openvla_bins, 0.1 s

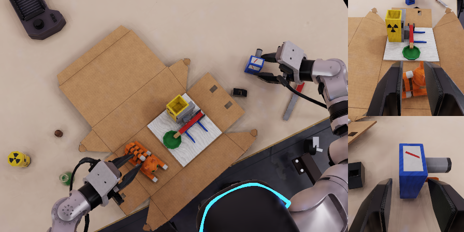R 211 -121 931, -82 -15 56, 32 -92 22, 40. L -86 99 807, 69 -51 52, 67 72 -18, 24. Camera 918, 0 -22 -98

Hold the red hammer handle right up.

128 128 128 128 128 128 130 128 128 128 128 128 128 74
